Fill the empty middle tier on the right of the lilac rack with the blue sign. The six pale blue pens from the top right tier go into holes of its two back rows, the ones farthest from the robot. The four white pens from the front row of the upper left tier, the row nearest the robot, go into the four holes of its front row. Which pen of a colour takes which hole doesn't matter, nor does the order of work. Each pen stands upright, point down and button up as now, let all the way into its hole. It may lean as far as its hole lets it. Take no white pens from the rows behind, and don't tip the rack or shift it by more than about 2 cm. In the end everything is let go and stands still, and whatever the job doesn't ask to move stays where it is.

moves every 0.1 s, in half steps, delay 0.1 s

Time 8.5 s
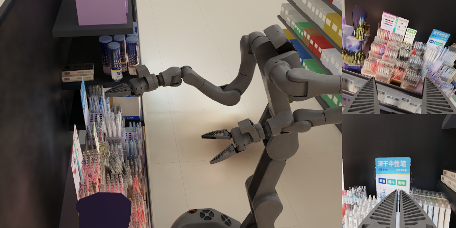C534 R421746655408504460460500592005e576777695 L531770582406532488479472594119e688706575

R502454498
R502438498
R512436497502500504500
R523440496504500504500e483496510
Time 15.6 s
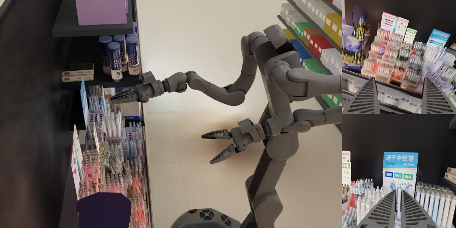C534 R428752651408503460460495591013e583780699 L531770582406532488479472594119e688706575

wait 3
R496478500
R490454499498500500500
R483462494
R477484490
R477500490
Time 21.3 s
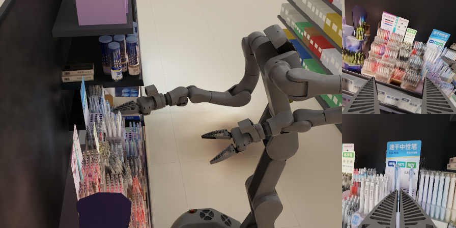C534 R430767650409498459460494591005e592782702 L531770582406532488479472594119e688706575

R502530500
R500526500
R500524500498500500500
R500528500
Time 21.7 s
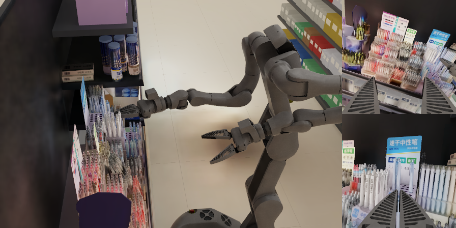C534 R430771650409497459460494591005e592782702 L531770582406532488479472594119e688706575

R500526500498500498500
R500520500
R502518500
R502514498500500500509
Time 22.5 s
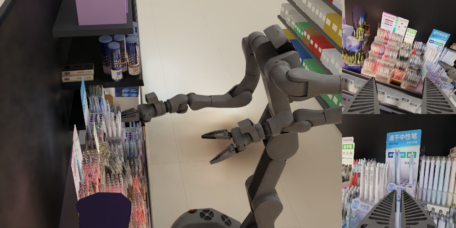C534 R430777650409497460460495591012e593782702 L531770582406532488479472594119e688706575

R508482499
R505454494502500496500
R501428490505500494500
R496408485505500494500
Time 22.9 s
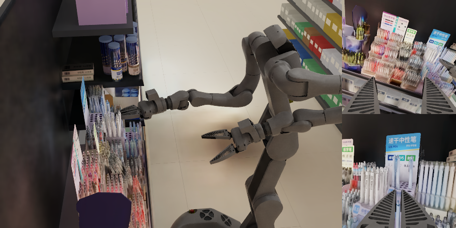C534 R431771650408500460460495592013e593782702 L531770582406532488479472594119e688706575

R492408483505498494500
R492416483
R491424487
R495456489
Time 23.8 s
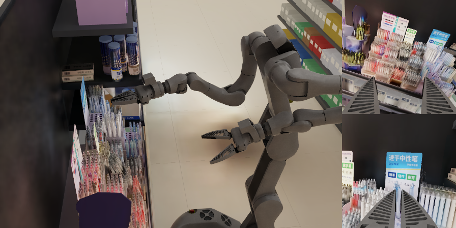C534 R429752647409503460459494591013e583780698 L531770582406532488479472594119e688706575

hold
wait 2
R494478497498502500500
R490456497
R483462494
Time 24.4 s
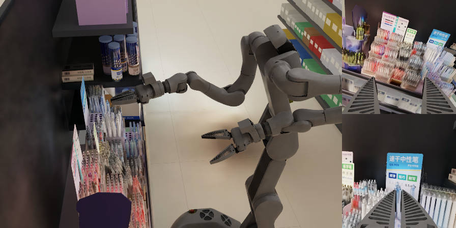C534 R428749647409504460460494591013e582779697 L531770582406532488479472594119e688706575

R477482492
R477498492
R479498494
R485500494
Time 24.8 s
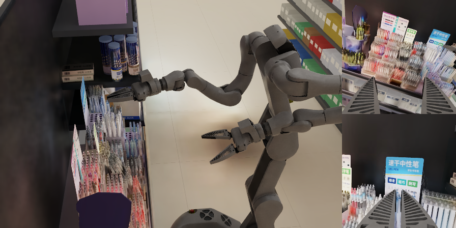C534 R424746645408504460460495591013e578778695 L531770582406532488479472594119e688706575

R488500497
R492500499498500500494
R494498499498500500493
hold
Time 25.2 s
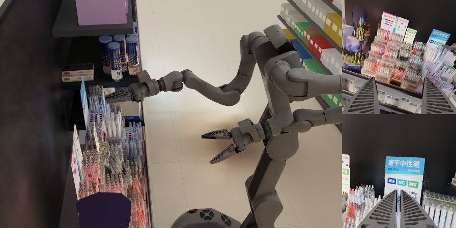C534 R423746644408503460460495591007e576777695 L531770582406532488479472594119e688706575

R498498504
R498488502
R498476502
R500454502
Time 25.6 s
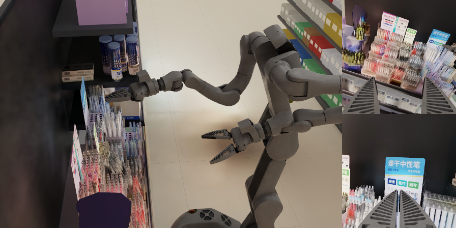C534 R422745644408503460460495591005e575776694 L531770582406532488479472594119e688706575

R500440500
R510438501
R522442502502500504500
R525466507
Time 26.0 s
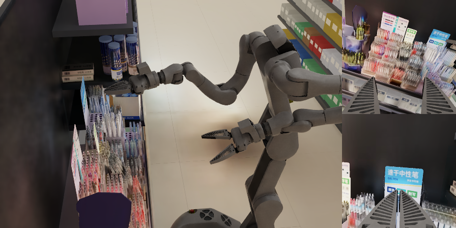C534 R424735644408503460460495591005e572775693 L531770582406532488479472594119e688706575

R525488515
R524500519
R522504520500500502500
R520504522
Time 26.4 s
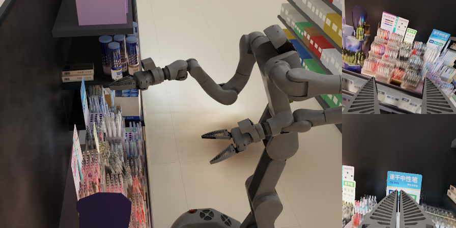C534 R429731646409501459459494591005e573776694 L531770582406532488479472594119e688706575

R520504520
R518502516
R535484530500502502500
R554464544
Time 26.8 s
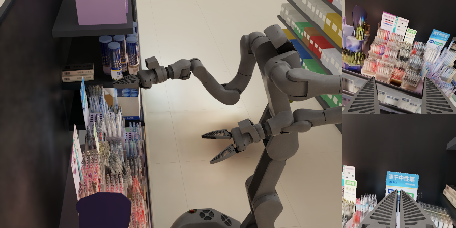C534 R433729650408500460460494591005e576777696 L531770582406532488479472594119e688706575

R537478532e508508521
R511496511
R499506506
R500502504
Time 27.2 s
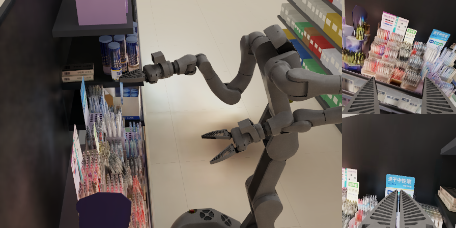C534 R439726654408499460460494591005e578779699 L531770582406532488479472594119e688706575

hold
R500502504
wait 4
R496508500e504502502
R484530496e512504505
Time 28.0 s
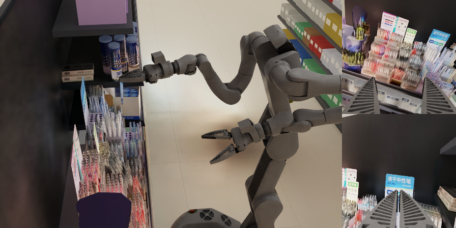C534 R439726655408499460460494592005e578779699 L531770582406532488479472594119e688706575

R469558493e523508508
R463588492e531510511
R465608492e539512514
R470624495e541512514
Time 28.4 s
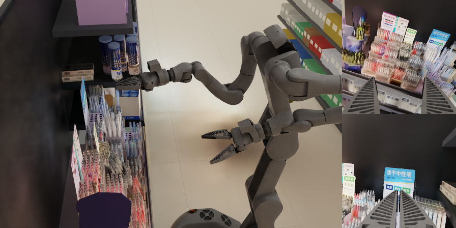C534 R433738653408499460460494592005e582780701 L531770582406532488479472594119e688706575

R480628500e541510512
R492618503e537508512
R500596504e529506509
R502562504e519504506
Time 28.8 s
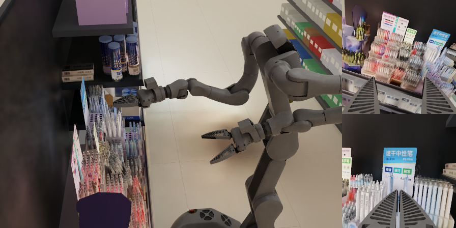C534 R429761653408499460460494592005e589782703 L531770582406532488479472594119e688706575

R502528502e508502503
R502506500
R500502498
hold
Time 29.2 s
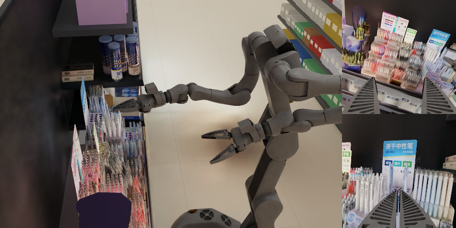C534 R430766654408500460460494592005e591782704 L531770582406532488479472594119e688706575

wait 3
R500506500
R500512500
R500522500
R500530500
R502524502
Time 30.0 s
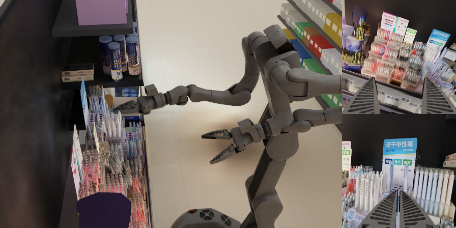C534 R430769654408499460460494592005e592782704 L531770582406532488479472594119e688706575

R502524500498500498500
R500528500496500498500
R500526502
R500520502
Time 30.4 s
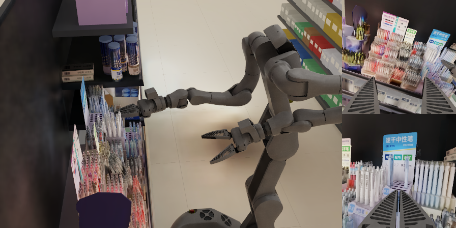C534 R430774654408500460460495592005e593782704 L531770582406532488479472594119e688706575

R500518502
R500514502500500498510
R500508500500500498510
R500502500500500500507
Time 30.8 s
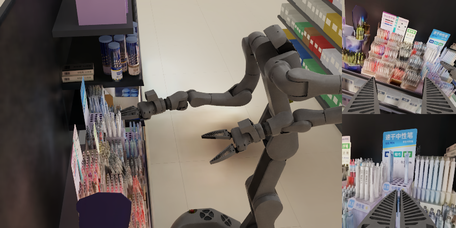C534 R430777654408500460460495592010e593782704 L531770582406532488479472594119e688706575

R502498500
R504490500
R508482501
R507452487500500498500
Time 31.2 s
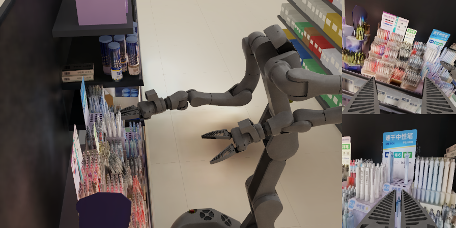C534 R430776654408500460460495592013e593782704 L531770582406532488479472594119e688706575

R505428472500500496500
R494410459498498496500
R484406458497500494500
R482414464
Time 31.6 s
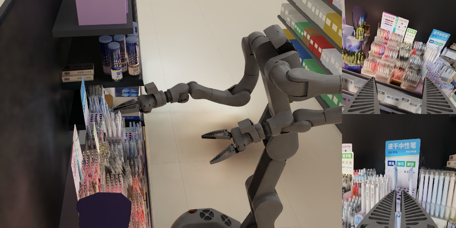C534 R430763649408503460460498592013e590781701 L531770582406532488479472594119e688706575

R483420468
R490454481
R497478492
R500494498
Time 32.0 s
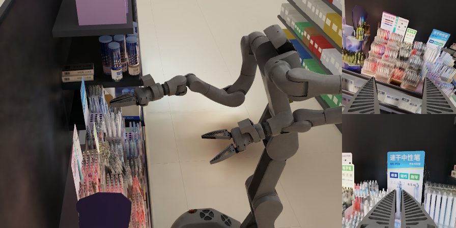C534 R428752644408504460460499592013e583779696 L531770582406532488479472594119e688706575

R500496498
R500496498
R500496498
R500496498
R500498498
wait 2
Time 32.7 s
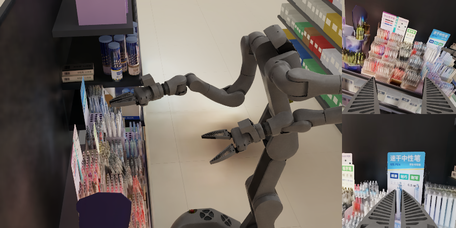C534 R428751644408504460460499592013e582779695 L531770582406532488479472594119e688706575

hold
R496478498
R490454497
R483462492
R477482490
R477500490
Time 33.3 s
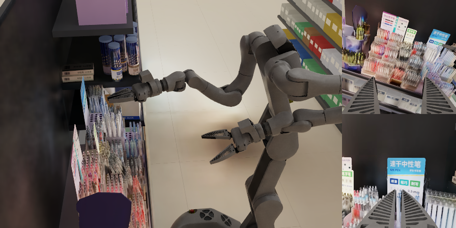C534 R425746643408504460460499592013e578777694 L531770582406532488479472594119e688706575

R479500492
R485500494
R490500497
R494500499498500500493
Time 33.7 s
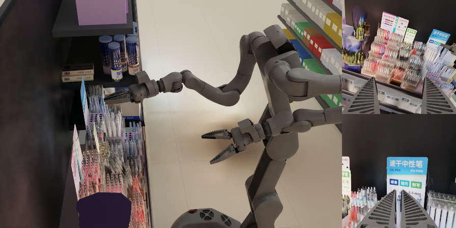C534 R422746641408504460460498592013e575776693 L531770582406532488479472594119e688706575

R496502500498500500493
R496500502e495502512
Re495502514
R498488502
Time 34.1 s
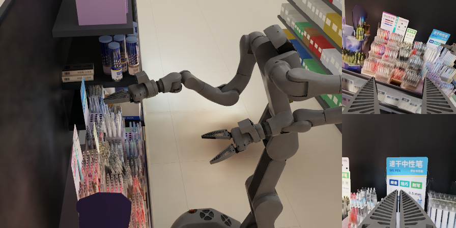C534 R421746641408504460460499592005e574776693 L531770582406532488479472594119e688706575

R500478498
R500456498
R498442498
R510438499502500504500
